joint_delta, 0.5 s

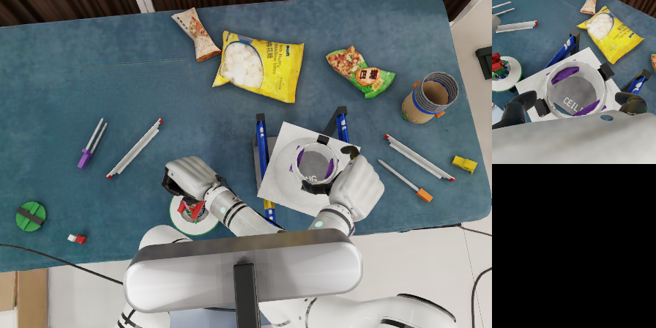R joints 151 -55 -12 -121 105 80 -5, 355 -176 330, 54 36 -76, 56 -83 1, 91, tips -2 78 138, -10 158 146, -18 69 92, -34 75 80, -50 77 69. L joints -122 -103 -20 -69 -69 106 83, 370 120 181, -14 35 -93, 93 37 0, 30, tips -1 97 120, 17 124 146, 21 69 88, 37 74 78, 53 78 69. Camera 199 -6 1119, 22 -3 -97, -11 -99 0

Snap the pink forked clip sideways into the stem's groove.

R480467501523486494511505t500500500i500500500 L543527510440529505408498m500500500
